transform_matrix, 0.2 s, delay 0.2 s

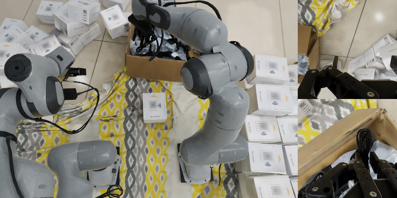R 586 0 222, -24 25 -94, 72 69 0, 21. L 343 310 377, 43 2 -90, 0 100 2, 87. Camera -42 -7 1080, 33 -1 -94, -5 -100 -1
right matrix: -0.651 0.719 -0.244 0.586 0.675 0.695 0.249 0.000 0.349 -0.002 -0.937 0.222; gripper: 0.021
left matrix: -0.903 0.004 0.430 0.343 0.012 1.000 0.017 0.310 -0.430 0.020 -0.903 0.377; gripper: 0.087

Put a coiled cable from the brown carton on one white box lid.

right matrix: -0.430 0.890 -0.154 0.545 0.836 0.457 0.304 -0.032 0.341 0.002 -0.940 0.288; gripper: 0.000
